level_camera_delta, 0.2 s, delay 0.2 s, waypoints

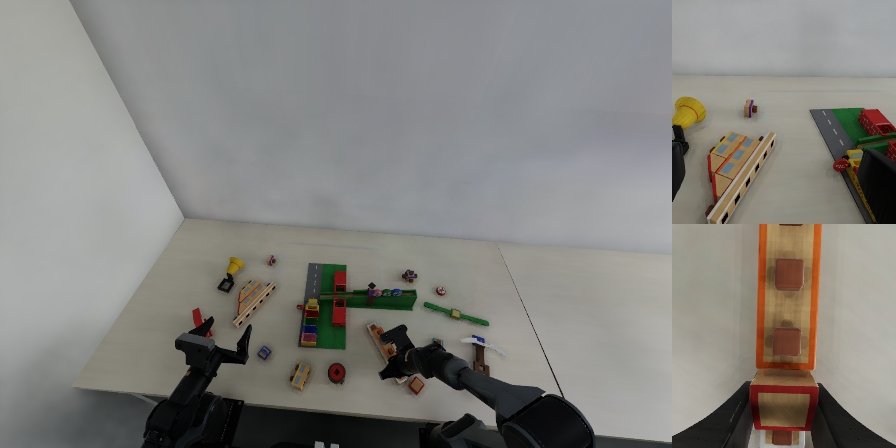R 212 855 252, -10 97 24, 91 -1 42, 31. L -252 691 289, 20 20 96, 98 -1 -20, 100. Camera 906, 2 72 69, 100 -3 0

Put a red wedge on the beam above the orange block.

R499501502500500500469 L500500500
